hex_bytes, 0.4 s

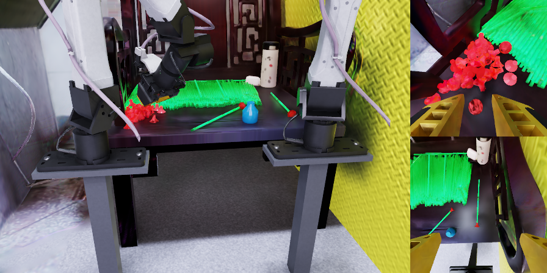R 254 -18 890, -5 87 50, 100 1 8, 94. L -143 240 818, -48 74 47, 69 -1 73, 32. Camera 638, 0 39 92, 100 0 0

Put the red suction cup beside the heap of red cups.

8008008008008008000007FE8007FE80A7FC809A4D
